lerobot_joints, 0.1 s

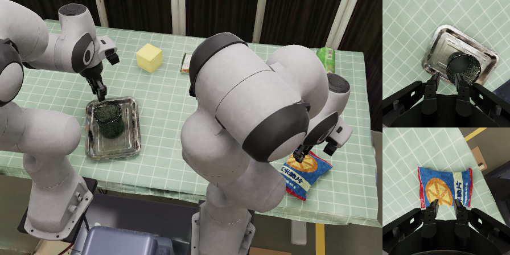R joints -26 -22 -20 -174 -14 153 40, 228 -448 123, 3 1 -100, -88 48 -2, 33. L joints 4 -29 -13 -172 -11 143 0, 300 218 157, -1 -1 -100, -68 -73 2, 32. Camera -462 -258 1155, 56 13 -82, 21 -98 0
{"right_j1.pos": -26.2, "right_j2.pos": -22.3, "right_j3.pos": -20.4, "right_j4.pos": -173.9, "right_j5.pos": -13.9, "right_j6.pos": 153.0, "right_j7.pos": 40.5, "right_grip.pos": 39, "left_j1.pos": 4.4, "left_j2.pos": -28.9, "left_j3.pos": -12.8, "left_j4.pos": -172.0, "left_j5.pos": -11.2, "left_j6.pos": 142.5, "left_j7.pos": -0.2, "left_grip.pos": 38}

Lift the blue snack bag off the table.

{"right_j1.pos": -26.7, "right_j2.pos": -17.2, "right_j3.pos": -20.9, "right_j4.pos": -172.5, "right_j5.pos": -14.4, "right_j6.pos": 155.5, "right_j7.pos": 39.8, "right_grip.pos": 39, "left_j1.pos": 4.8, "left_j2.pos": -28.1, "left_j3.pos": -13.7, "left_j4.pos": -172.1, "left_j5.pos": -12.5, "left_j6.pos": 143.5, "left_j7.pos": -0.5, "left_grip.pos": 38}
